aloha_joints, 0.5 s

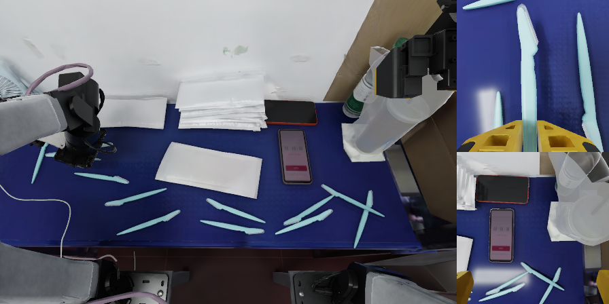R joints -12 78 98 -83 -6 -11, 283 -271 300, 47 1 -88, 2 -100 0, 94. L joints 10 96 55 -39 -31 -67, 292 370 46, 6 54 -84, 99 -16 -3, 9. Camera 52 -1 541, 45 1 -89, 0 -100 -1
[0.181, 1.682, 0.960, -0.673, -0.540, -1.175, 0.10, -0.202, 1.358, 1.708, -1.444, -0.098, -0.190, 1.00]

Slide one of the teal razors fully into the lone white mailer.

[0.182, 1.568, 0.972, -0.701, -0.547, -0.179, 0.00, -0.202, 1.358, 1.708, -1.444, -0.098, -0.190, 1.00]
